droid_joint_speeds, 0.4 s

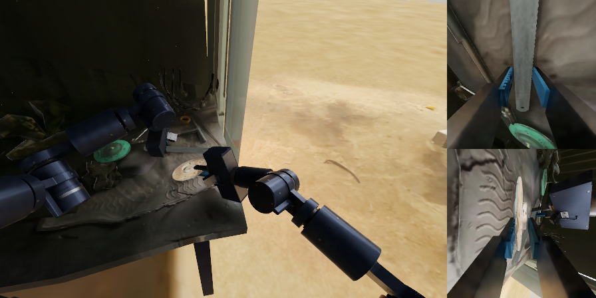R joints 150 -127 44 32 44 -34 70, 592 209 56, 36 82 -44, 18 40 90, 16. L joints -145 -80 141 -68 -24 92 39, 706 389 23, 35 16 -92, -91 -17 -38, 27. Torso joints 549. Base. Head 14 41. Camera 146 21 563, 73 18 -66, 24 -97 0

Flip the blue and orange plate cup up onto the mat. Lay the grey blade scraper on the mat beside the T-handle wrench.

[0.01, 0.07, -0.20, 0.06, 0.09, 0.02, 0.12, 0.10, 0.00, -0.01, -0.01, 0.01, 0.01, 0.00, 0.00, 0.60, 0.000, 0.000, 0.000, -0.002, 0.00, 0.00]
